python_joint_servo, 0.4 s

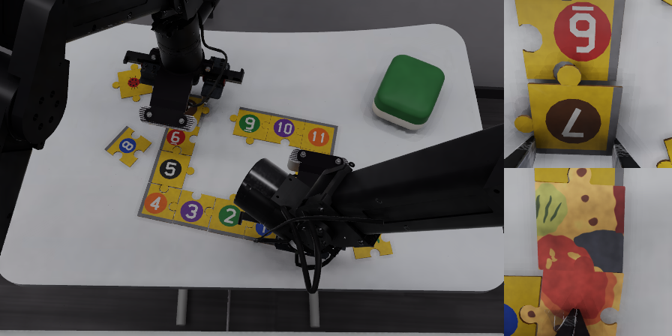R joints 57 111 47 -18 17 66, 214 -72 14, 29 -3 -96, -20 -98 -2, 0. L joints -25 144 112 -55 -2 167, 434 98 20, 1 0 -100, 21 98 0, 50. Camera -12 10 711, 42 -2 -91, 0 -100 2
right.servo_j([0.988, 1.941, 0.828, -0.306, 0.294, 1.145])
right.gripper.move(0.000)
left.servo_j([-0.439, 2.509, 1.947, -0.962, -0.028, 2.908])
left.gripper.move(0.050)

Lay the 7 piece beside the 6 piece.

right.servo_j([0.982, 1.956, 0.807, -0.298, 0.273, 1.153])
left.servo_j([-0.444, 2.520, 1.954, -0.958, -0.031, 2.901])
left.gripper.move(0.039)
